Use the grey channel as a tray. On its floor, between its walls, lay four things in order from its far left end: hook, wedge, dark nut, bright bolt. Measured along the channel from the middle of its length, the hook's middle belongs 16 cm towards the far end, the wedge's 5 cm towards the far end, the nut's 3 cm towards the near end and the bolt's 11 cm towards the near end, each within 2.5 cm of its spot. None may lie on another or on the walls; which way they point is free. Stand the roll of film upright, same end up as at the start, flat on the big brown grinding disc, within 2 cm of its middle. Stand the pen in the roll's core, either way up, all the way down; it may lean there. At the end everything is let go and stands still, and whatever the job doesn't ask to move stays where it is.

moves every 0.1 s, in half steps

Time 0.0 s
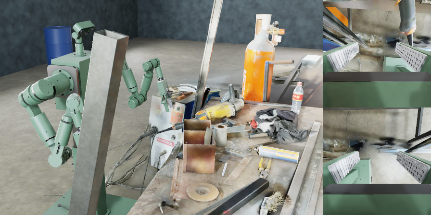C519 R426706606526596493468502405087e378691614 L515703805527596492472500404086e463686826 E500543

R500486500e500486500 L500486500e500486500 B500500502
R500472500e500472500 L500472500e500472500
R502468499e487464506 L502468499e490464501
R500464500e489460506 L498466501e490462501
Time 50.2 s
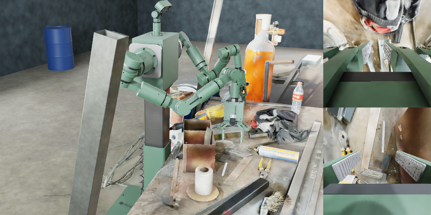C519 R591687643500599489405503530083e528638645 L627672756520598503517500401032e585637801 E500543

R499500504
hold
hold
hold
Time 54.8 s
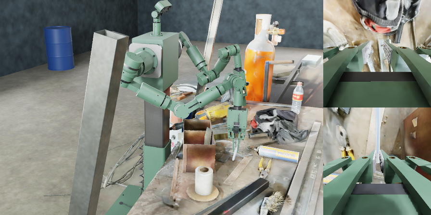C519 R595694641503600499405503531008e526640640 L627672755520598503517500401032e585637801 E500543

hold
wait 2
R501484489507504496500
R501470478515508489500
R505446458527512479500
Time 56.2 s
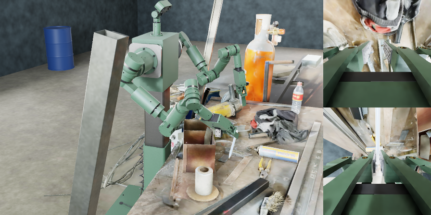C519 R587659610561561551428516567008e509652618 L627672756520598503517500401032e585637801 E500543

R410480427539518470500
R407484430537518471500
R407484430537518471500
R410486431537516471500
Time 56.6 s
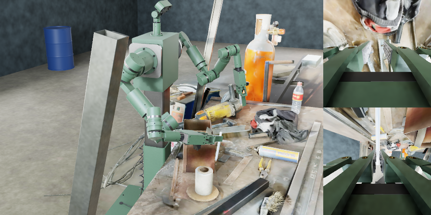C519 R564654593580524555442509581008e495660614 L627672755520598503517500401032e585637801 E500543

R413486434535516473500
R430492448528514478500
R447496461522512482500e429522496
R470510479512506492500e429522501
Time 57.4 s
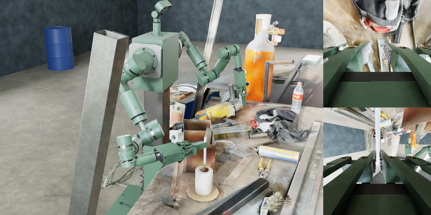C519 R549655581587500549451500587008e478665612 L627672755520598503516500401032e585637801 E500543

hold
hold
hold
R500518500
R500536500
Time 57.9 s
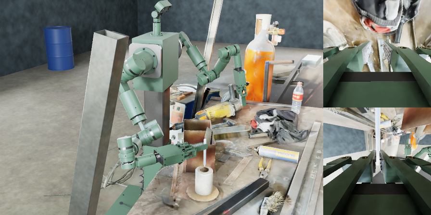C519 R549658581587500549451500587008e477665612 L627672755520598503516500401032e585637801 E500543

R498556501e454510507
R498570501e442510505
R497578503
R498574501
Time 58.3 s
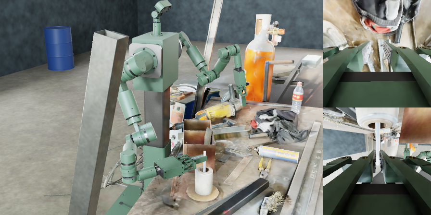C519 R549674582587500549451500587008e469667612 L627672755520598503517500401032e585637801 E500543

R500556500e463498491
R500540500e459498491
R497534503
R498526501
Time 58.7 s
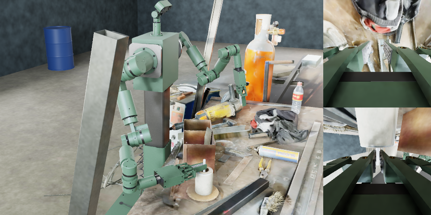C519 R549683582587500549451500587008e464666611 L627672755520598503517500401032e585637801 E500543

R500514500
R500502500e484498497
Re484498497
hold
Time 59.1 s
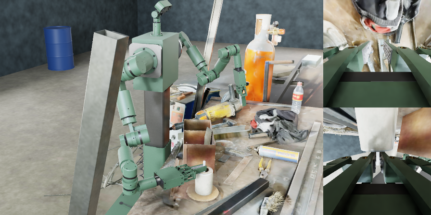C519 R549684582587500549451500587008e462666610 L627672755520598503517500401032e585637801 E500543

hold
hold
R500498500500500500540
R500498500500500500540
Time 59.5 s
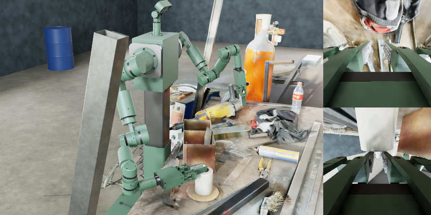C519 R549683582587500549451500587028e461666610 L627672755520598503517500401032e585637801 E500543

R500498500500500500540
R500498500500500500522e482496496
R487496494500500500510e471492489
R473496488
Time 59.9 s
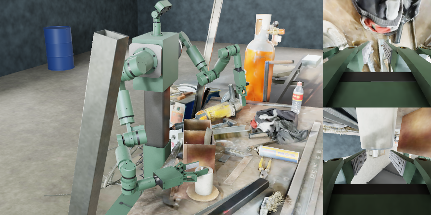C519 R547683581587500549451500587058e458665609 L627672755520598503517500401032e585637801 E500543

R458476476
R447460469
R453454472
R461452477e463484483
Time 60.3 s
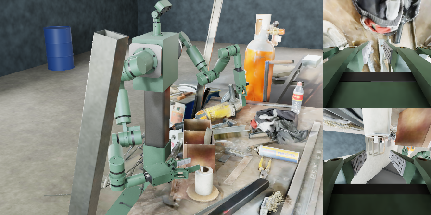C519 R538675576587500549451500587058e453663605 L627672755520598503517500401032e585637801 E500543

R473464484e464486487
R480478490
R490488495
hold
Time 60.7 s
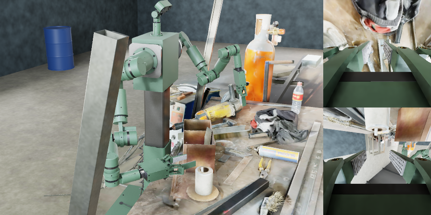C519 R534670573587500549451500587058e448661603 L627672755520598503517500401032e585637801 E500543

hold
hold
hold
hold
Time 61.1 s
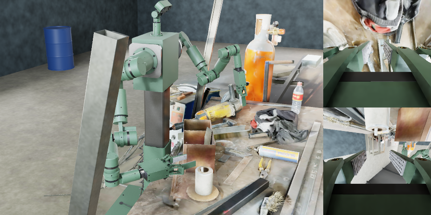C519 R534670573587500549451500587058e448661603 L627672755520598503517500401032e585637801 E500543

hold
hold
hold
hold
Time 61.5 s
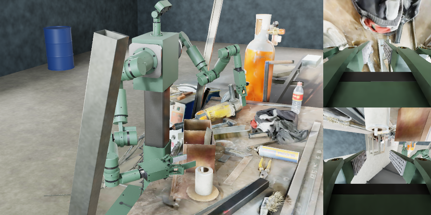C519 R534670573587500549451500587058e448661603 L627672755520598503517500401032e585637801 E500543

hold
hold
hold
hold
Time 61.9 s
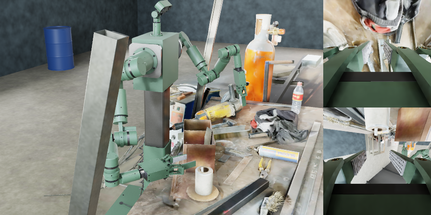C519 R534670573587500549451500587058e448661603 L627672755520598503517500401032e585637801 E500543

done
